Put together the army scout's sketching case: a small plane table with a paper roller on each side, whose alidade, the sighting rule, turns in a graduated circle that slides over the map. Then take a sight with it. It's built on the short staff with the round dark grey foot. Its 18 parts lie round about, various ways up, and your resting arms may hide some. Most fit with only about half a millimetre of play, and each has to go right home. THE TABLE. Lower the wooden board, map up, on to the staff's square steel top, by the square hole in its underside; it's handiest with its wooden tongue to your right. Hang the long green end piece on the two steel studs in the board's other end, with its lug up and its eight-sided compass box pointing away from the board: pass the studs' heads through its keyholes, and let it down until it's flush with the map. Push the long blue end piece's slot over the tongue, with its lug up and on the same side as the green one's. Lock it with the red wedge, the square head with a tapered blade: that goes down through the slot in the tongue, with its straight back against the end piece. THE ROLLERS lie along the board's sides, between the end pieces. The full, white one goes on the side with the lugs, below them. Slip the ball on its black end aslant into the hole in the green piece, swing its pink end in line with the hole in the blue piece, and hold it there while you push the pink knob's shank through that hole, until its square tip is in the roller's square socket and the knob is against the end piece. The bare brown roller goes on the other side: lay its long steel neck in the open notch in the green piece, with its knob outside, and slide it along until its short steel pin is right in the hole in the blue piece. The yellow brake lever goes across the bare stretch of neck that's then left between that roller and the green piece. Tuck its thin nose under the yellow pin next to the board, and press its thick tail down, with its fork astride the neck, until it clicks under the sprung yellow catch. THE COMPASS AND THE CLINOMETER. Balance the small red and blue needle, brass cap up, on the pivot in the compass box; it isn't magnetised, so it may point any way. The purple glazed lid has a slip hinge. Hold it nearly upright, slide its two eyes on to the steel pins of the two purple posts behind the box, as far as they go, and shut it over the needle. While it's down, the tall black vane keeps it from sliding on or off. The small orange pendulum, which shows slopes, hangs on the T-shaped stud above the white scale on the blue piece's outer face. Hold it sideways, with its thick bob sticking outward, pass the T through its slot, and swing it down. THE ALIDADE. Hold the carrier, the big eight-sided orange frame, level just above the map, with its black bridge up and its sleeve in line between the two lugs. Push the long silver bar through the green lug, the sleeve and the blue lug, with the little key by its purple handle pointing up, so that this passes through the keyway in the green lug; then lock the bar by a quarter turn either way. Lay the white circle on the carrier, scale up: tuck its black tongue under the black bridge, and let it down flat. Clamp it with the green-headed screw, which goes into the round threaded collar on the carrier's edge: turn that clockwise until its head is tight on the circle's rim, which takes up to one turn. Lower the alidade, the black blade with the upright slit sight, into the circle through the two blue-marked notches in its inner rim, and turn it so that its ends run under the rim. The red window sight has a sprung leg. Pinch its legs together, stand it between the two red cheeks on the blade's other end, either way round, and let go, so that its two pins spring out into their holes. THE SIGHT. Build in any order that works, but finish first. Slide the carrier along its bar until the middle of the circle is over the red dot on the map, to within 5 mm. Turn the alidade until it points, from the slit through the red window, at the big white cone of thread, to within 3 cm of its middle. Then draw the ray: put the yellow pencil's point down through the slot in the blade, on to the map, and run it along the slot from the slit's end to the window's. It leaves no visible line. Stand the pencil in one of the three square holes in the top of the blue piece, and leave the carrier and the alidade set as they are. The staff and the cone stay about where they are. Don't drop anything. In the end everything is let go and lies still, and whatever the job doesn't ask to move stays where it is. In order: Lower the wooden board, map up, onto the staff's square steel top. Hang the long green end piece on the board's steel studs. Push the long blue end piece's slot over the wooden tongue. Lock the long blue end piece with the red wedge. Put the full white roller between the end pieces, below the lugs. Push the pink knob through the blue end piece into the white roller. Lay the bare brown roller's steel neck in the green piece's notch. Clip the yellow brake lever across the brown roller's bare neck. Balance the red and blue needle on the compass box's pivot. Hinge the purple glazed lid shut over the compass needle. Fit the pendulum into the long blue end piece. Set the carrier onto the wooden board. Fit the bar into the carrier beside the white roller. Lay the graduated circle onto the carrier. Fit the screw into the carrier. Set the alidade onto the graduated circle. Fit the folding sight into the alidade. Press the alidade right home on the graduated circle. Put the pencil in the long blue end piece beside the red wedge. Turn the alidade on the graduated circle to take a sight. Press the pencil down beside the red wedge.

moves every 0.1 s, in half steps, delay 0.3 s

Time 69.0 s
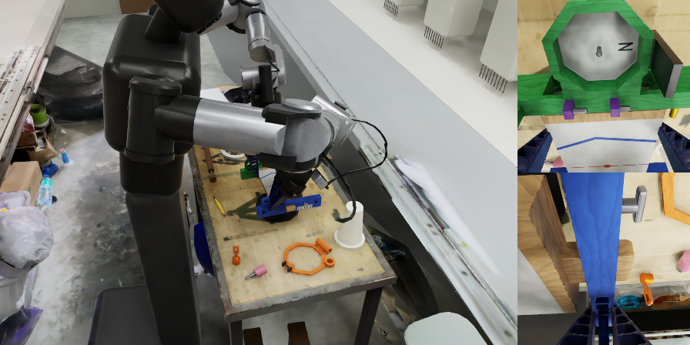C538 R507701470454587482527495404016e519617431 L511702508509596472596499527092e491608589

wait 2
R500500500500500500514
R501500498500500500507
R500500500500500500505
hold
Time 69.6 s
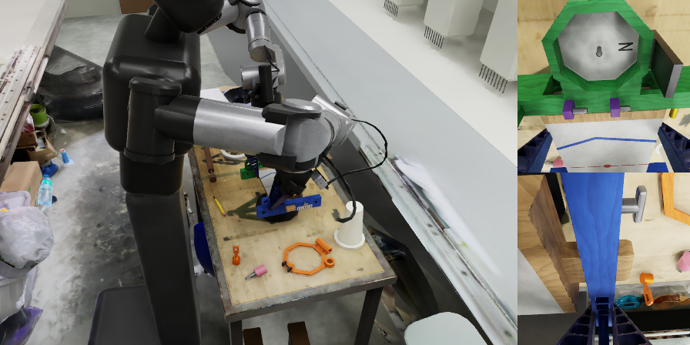C538 R507701470454587482527495404017e519617431 L511702508509596472596499527092e491608589

R496500502
R494500501
R492500502
R492500497
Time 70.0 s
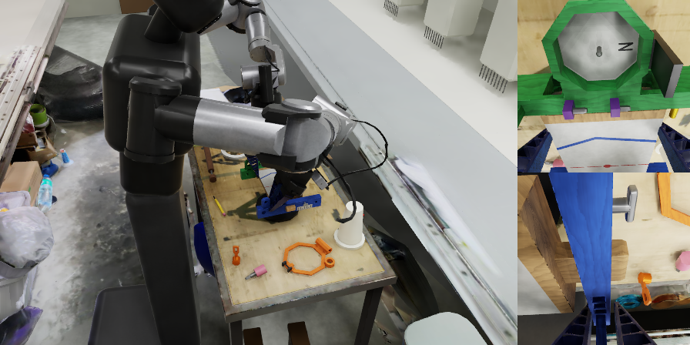C538 R507701470454587482527495404021e519616431 L511702508509596472596499527092e491608589

R496500495
R499500494e502490501
R501500496e501490503
R504500493
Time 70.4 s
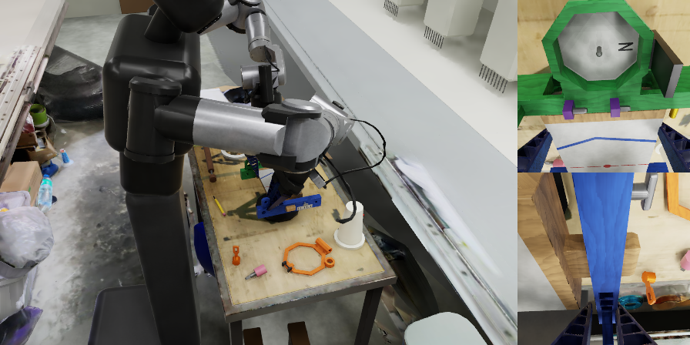C538 R506701471454587483527496404022e519616430 L511702508509596472596499527092e491608589

R502500494
R502500494
R502500494
R502500494
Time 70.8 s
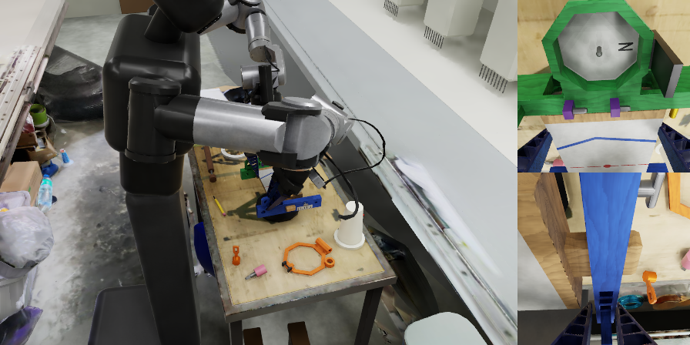C538 R505701471454587483527496404022e519615431 L511702508509596472596499527092e491608589

R502500494
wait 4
R500500500500500500478
R500500500500500500478
R500500500500500500485
R500500500500500500485
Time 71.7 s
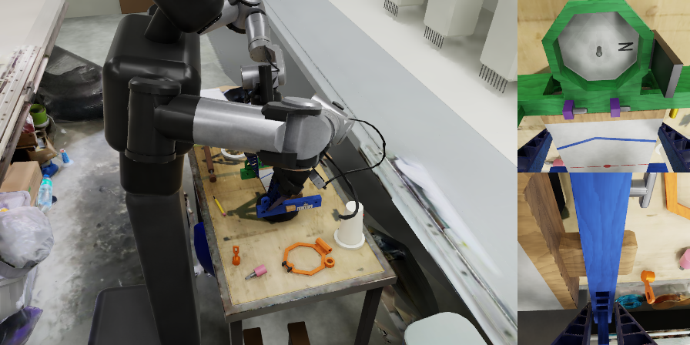C538 R505701470454587483527495404019e519615430 L511702508509596472596499527092e491608589

R500500500500500500485
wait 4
R500500500502498501490
hold
R498500506
R496500509
R496500514
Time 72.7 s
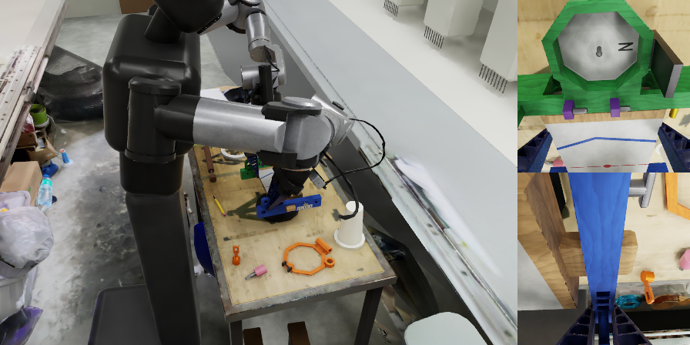C538 R505701470454587482528496404016e519615431 L511702508509596472596499527092e491608589

R495500516
R496500514
R496500509
R496500509
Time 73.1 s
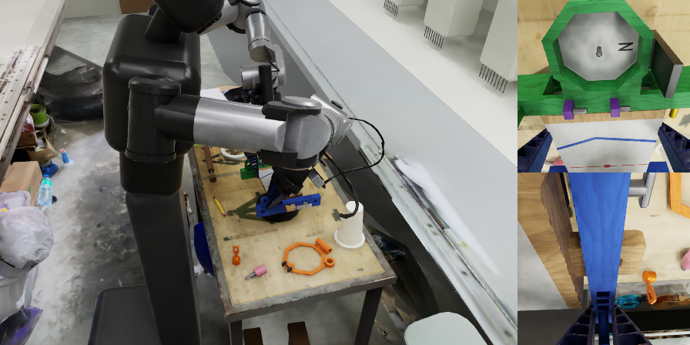C538 R505701472454587482528495404016e519615432 L511702508509596472596499527092e491608589

R496500509
R497500508
R498500506
R498500506
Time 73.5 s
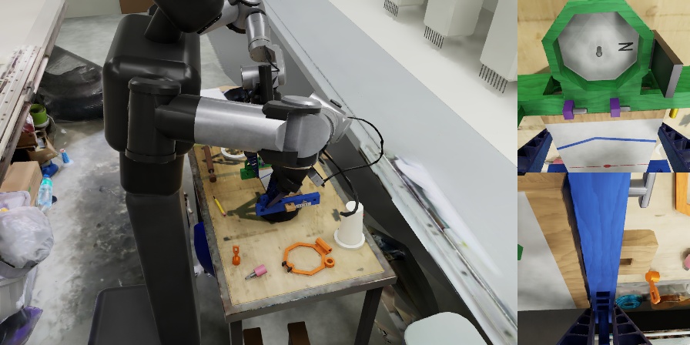C538 R505701472454587482528495404016e519616433 L511702508509596472596499527092e491608589

R498500506
R498500506
R498500506
R500500500
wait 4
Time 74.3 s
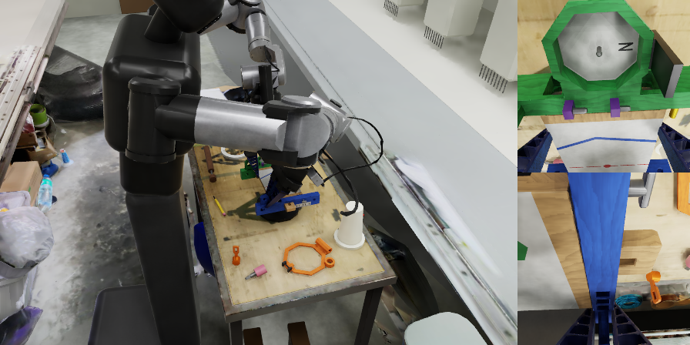C538 R505701473454587482528496404016e519616433 L511702508509596472596499527092e491608589

R499500502500500500515 L500500500500500500514
R499500502498500499515 L500500500500500500510
R500500500498500499512 L500500500500500500508
hold
hold
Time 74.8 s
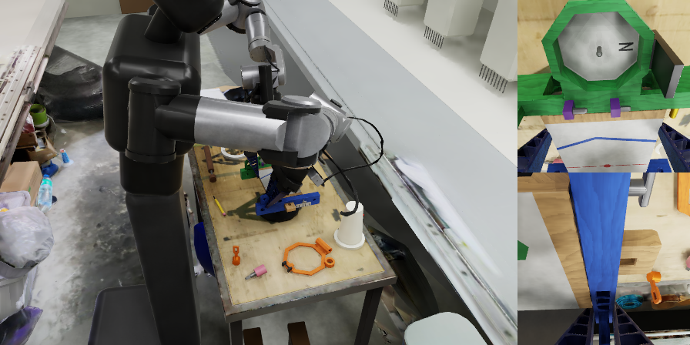C538 R505701473454587482528496404023e519616433 L511702508509596472596499527096e491608589

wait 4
R504492501 L498492503
R508484503 L497484505
R514472507 L498470506
R521462511 L499462509
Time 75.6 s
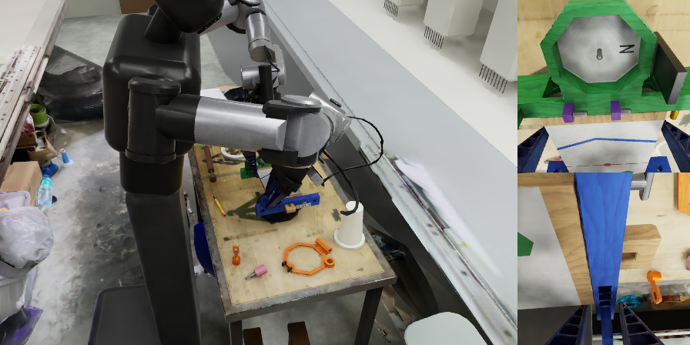C538 R505701473454587482528495404030e519615433 L511702508509596472596499527100e491607589

R523460513 L499460509
R521464511 L496462509
R513480506 L498478506
R505494503e499488504 L502492501
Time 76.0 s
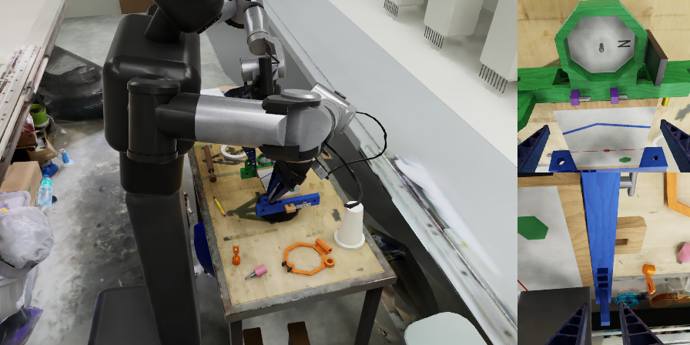C538 R508694474454587481528495404030e520612435 L511695510508596472596500528100e489603591

Re501490503
hold
hold
hold
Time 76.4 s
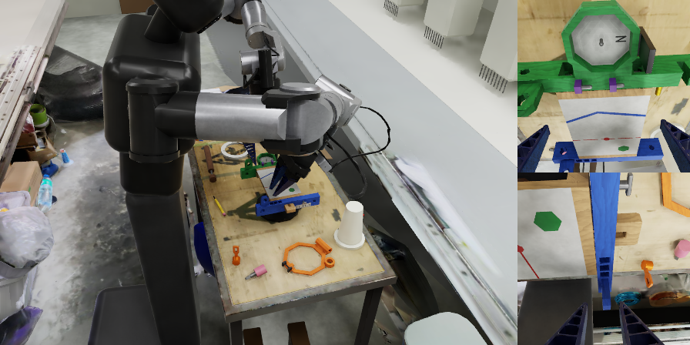C538 R510691475454587482529495404030e520610436 L510693511508596472596500528100e488601592

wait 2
R508490488506512502500 L523490494502514494460
R518480476512524503500 L546480487503526488460
R528474461515536503500 L578478479503534481460
R527470458519542503500 L589482477503542478463
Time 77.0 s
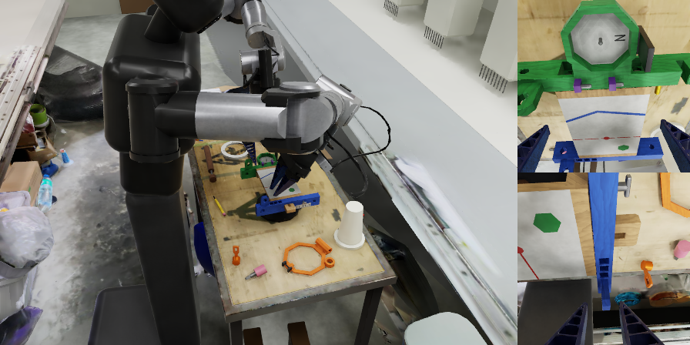C538 R510691475454587483527496404030e520609434 L511692510509596472597499525093e488601591

R531468453519544503500 L597494475504544476475
R531466453519544503500 L600506475504544476491
R531466453519544503500 L598516474503544478500e530540462
R531468453519544503500 L599520476503542478500e527548458
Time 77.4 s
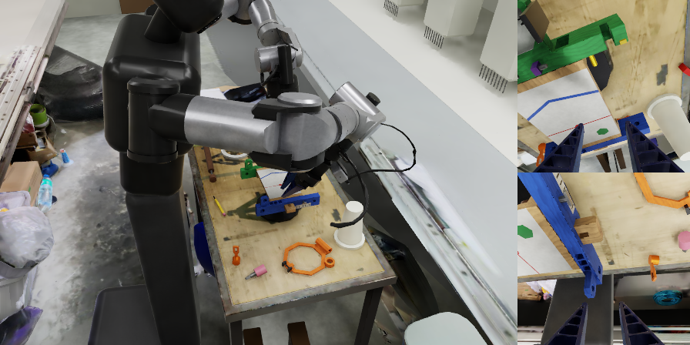C538 R517684466451586511496510401030e516606413 L529689506515595471598482491031e493601585

R532468454519544503500 L594530477504542479500
R533468453519544503500 L592536479504542479500
R536468452519546503500 L584546481502536482500
R536468452519546503500 L576550485502530482500
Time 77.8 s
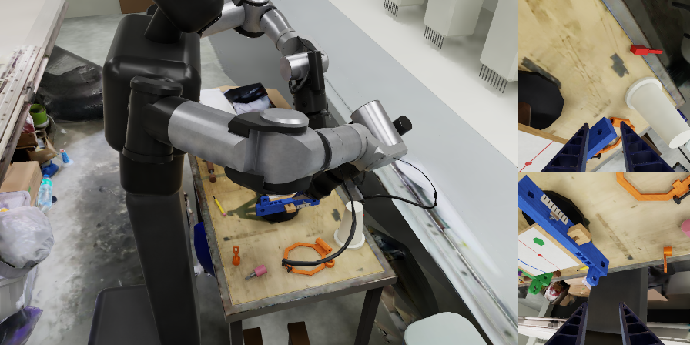C538 R523677457456583535467522408030e508603397 L546692501520593468586468460030e498608578

R533468453519544503500 L557544489502522487500
R532470454518542502500 L542534491501514491500
R527478463513532502500 L524518496501506496500
R519486472509524501500 L507506500
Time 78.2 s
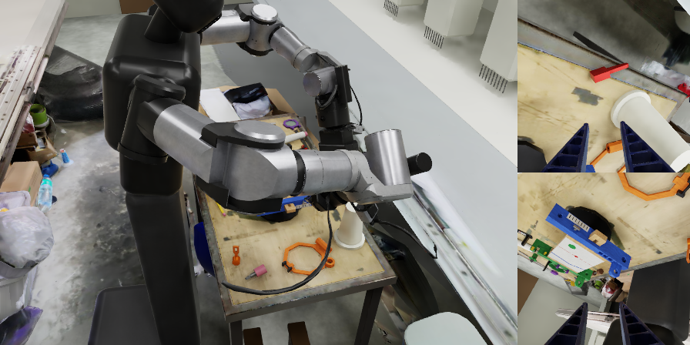C538 R532669447473573563436535431030e497601384 L563702496523590464564458436030e503617567

R509494487504512501500
R499500494
hold
hold
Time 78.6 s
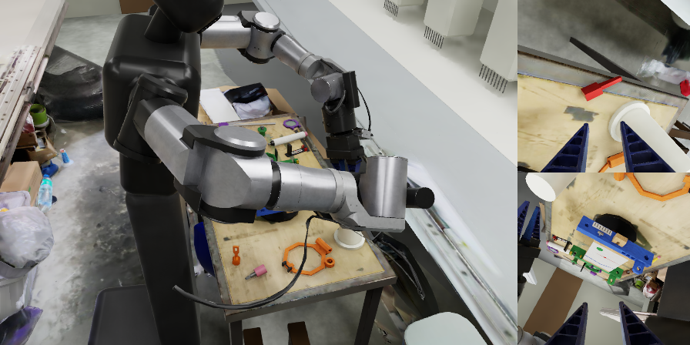C538 R536665441484568571425539446030e491600379 L566704496524590464561457434030e503620563

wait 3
L499504497498482506500
L499508497495466511500
L496510495493454514500
L496510495492444516500
L496510495492442516500
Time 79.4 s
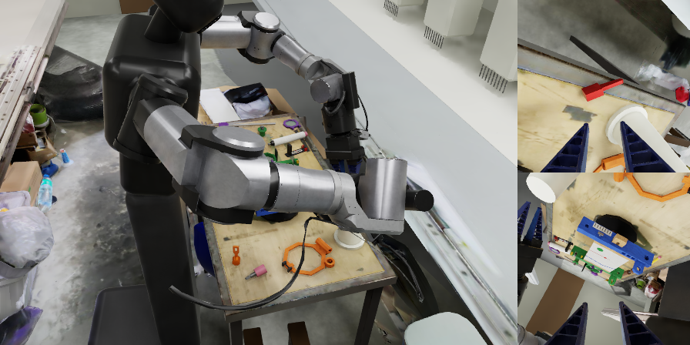C538 R536665441484568572425539447030e490600379 L566705495525590465572459444030e503620563

L496510495492440516500
L495510492491440518500
L494510491491442518500e500516488
L496512495494442517500e499520487
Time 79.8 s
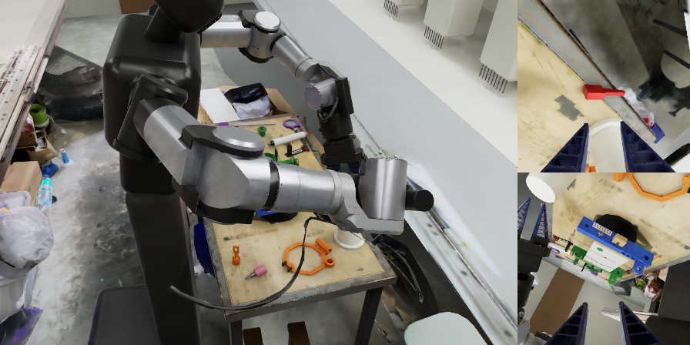C538 R536665441484568572425539447030e490600379 L566707495528592471594468487030e504620562

L493514493490440520500
L497510493491440518500
L498512499492438519500
L498510496492442516500
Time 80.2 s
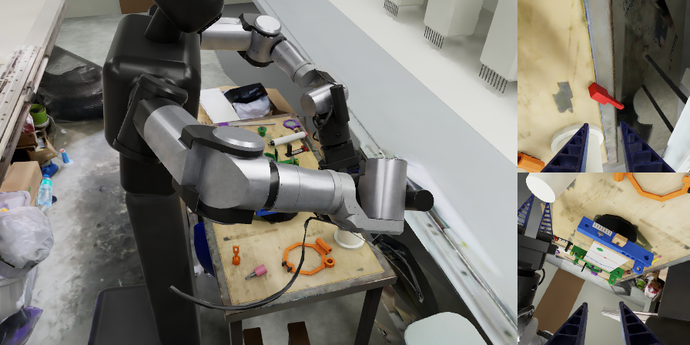C538 R536665441484568572425539447030e490600379 L565709493526594477593482533030e504622559

L501508498493444514500
L501506498494456513500
L504504498496468509500e498516484
L502502501499484504500e497512493
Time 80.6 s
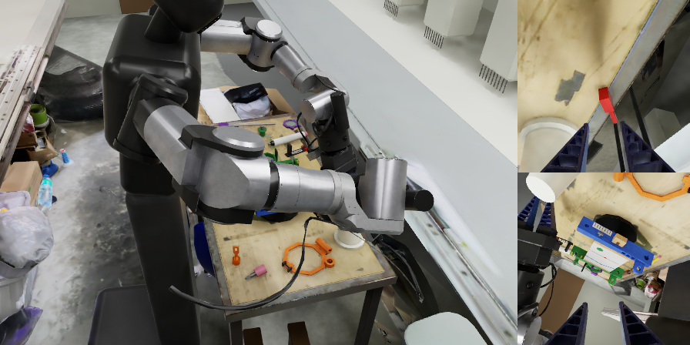C538 R536665441484568572425539447030e490600379 L564712493523596482570497571030e504623555

hold
hold
hold
L507520500
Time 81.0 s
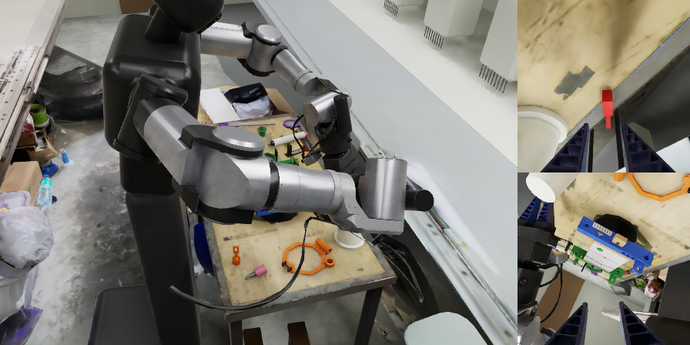C538 R536665441484568572425539447030e490600379 L564713492521596483560501580030e504625552

L512542496
L512544496
L510536499501500498500
L508528498
L506526499
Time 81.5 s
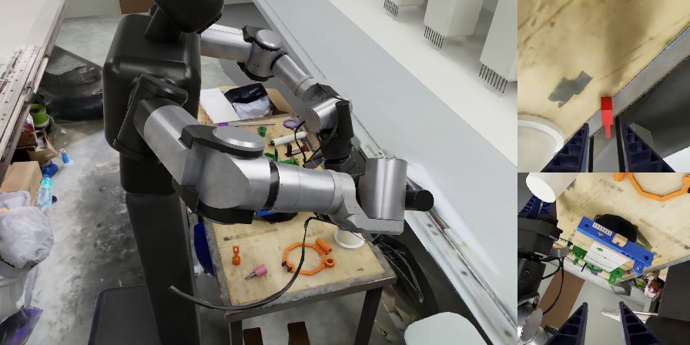C538 R536665441484568572425539447030e490600379 L566718492521596483560500580030e504628549

L506512499
L502504501
hold
hold
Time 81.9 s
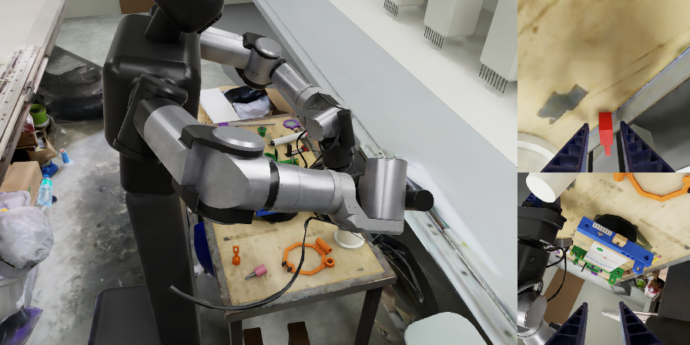C538 R536665441484568572425539447030e490600379 L567723491522596484560500580030e503631545

L501500498500500500469
L501500498500500500469
L500500500500500500484
L500500500500500500490
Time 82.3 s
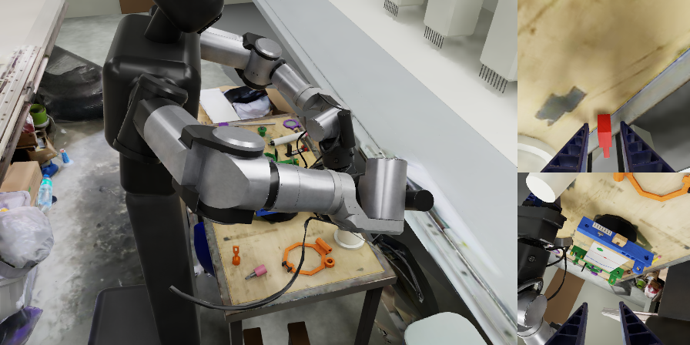C538 R536665441484568572425539447030e490600379 L567723491522596484560499580023e503632544

L500498500500500500490
L500498500500500500490
hold
hold
hold
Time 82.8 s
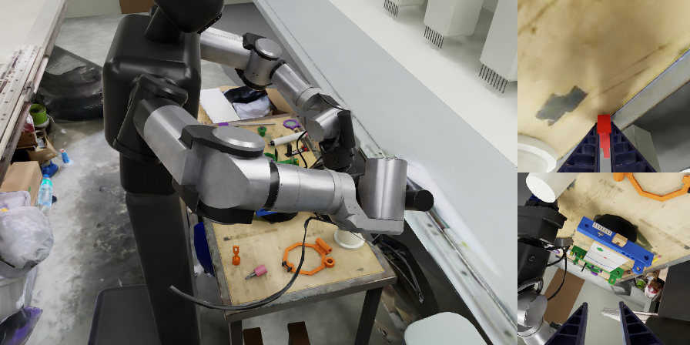C538 R536665441484568572425539447030e490600379 L567723491522596484560500580010e503631545

hold
L500468500
L500438500500504500490
L489430491497534491490
L477440485494560484490
L468452484494566484490
L467456481491566485490
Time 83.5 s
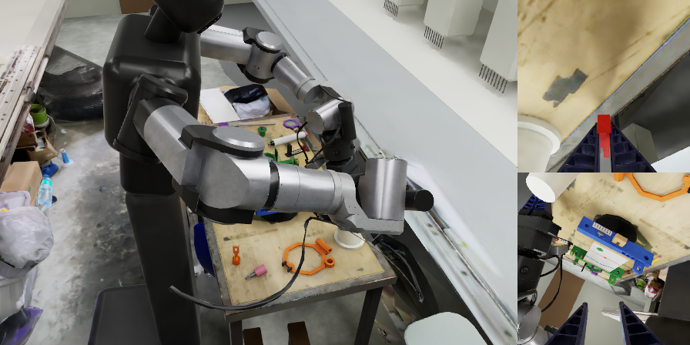C538 R536665441484568572425539447030e490600379 L567716491522596483564499577010e504627549

L469458482492566483490e486508551
L471460486493564478490e485512545
L469464485493562474490
L471466486493560471490
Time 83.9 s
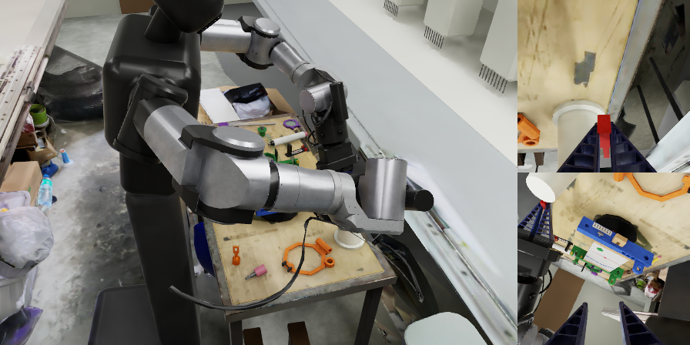C538 R536665441484568572425539447030e490600379 L561705488522592468593491537011e503624562

L468468484492560468490
L471470486491556466490
L468474486491554463490
L469474485489554462490e474526533
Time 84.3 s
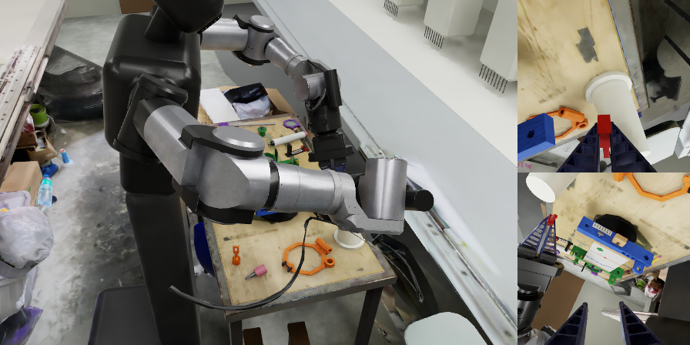C538 R536665441484568572425539447030e490600379 L554697485521585452594469486011e499625572

L468476486492554461490e474528529
L471474486491552458490
L471474486492548454490
L470476488493546452490
